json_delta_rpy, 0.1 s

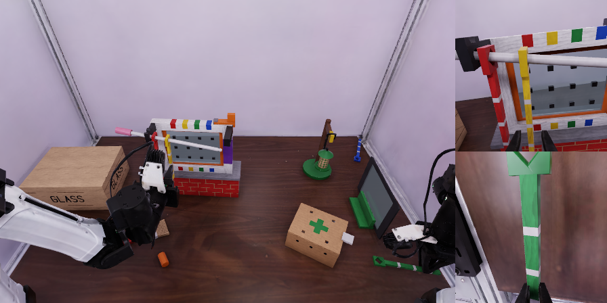R 146 -471 62, -24 9 -97, 96 -15 -25, 10. L 324 151 203, 99 -10 2, -10 -99 -10, 19. Camera -158 -20 663, 77 2 -64, 2 -100 -1

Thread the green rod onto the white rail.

{"right": {"position": {"x": 4.1, "y": 10.8, "z": 5.5}, "rotation": {"roll": 1.9, "pitch": -1.2, "yaw": -0.7}, "grip": 0.00}, "left": {"position": {"x": -6.7, "y": -12.8, "z": 1.9}, "rotation": {"roll": -1.4, "pitch": -0.2, "yaw": -1.0}, "grip": 0.29}}
